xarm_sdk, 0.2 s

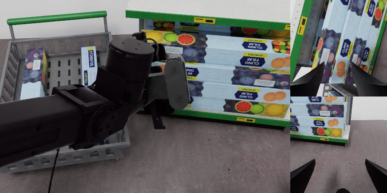R 240 -314 111, 97 -4 -26, -4 -100 -1, 92. L 436 -64 204, 77 -53 -36, -50 -15 -85, 49. Camera -48 18 617, 71 -6 -70, -8 -100 0
right.set_servo_cartesian([240.2, -313.8, 110.8, -177.8, -74.9, -4.3])
right.set_gripper_position(850)
left.set_servo_cartesian([435.9, -63.6, 203.6, -112.7, -22.5, -115.4])
left.set_gripper_position(456)

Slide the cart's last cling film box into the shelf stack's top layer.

left.set_servo_cartesian([437.4, -30.5, 198.2, -115.5, -28.0, -107.1])
left.set_gripper_position(466)
